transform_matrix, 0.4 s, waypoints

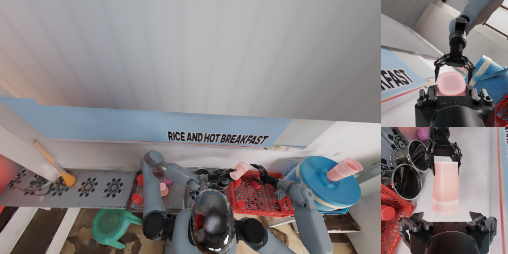R 346 -338 392, 66 55 -52, 47 23 85, 101. L 319 -243 382, 10 -94 33, -59 -32 -74, 59. Camera -77 78 1312, 65 0 -76, 3 -100 3
right matrix: -0.588 0.474 0.655 0.346 0.802 0.235 0.550 -0.338 0.107 0.849 -0.518 0.392; gripper: 0.101
left matrix: -0.804 -0.587 0.097 0.319 0.122 -0.322 -0.939 -0.243 0.583 -0.743 0.330 0.382; gripper: 0.059

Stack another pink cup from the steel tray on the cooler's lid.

right matrix: -0.597 0.485 0.638 0.349 0.791 0.226 0.568 -0.333 0.131 0.845 -0.519 0.386; gripper: 0.102
left matrix: -0.807 -0.583 0.094 0.317 0.133 -0.334 -0.933 -0.251 0.576 -0.740 0.347 0.383; gripper: 0.018
